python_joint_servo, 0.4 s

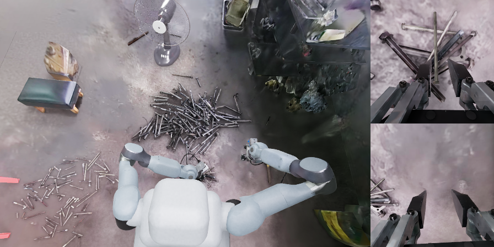R joints 55 29 -139 104 129 -28 20, 321 -406 203, 0 0 -100, 0 -100 0, 37. L joints 11 -73 82 -99 -100 24 -47, 231 -130 108, 11 -34 -93, -75 -64 15, 23. Camera 56 -19 1564, 36 2 -93, 4 -100 -1
right.servo_j([0.960, 0.503, -2.418, 1.819, 2.251, -0.487, 0.349])
right.gripper.move(0.037)
left.servo_j([0.196, -1.280, 1.437, -1.735, -1.747, 0.419, -0.813])
left.gripper.move(0.023)

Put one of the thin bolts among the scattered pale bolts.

right.servo_j([0.981, 0.548, -2.474, 1.828, 2.273, -0.441, 0.324])
right.gripper.move(0.036)
left.servo_j([0.249, -1.329, 1.459, -1.583, -1.672, 0.366, -0.703])
left.gripper.move(0.017)
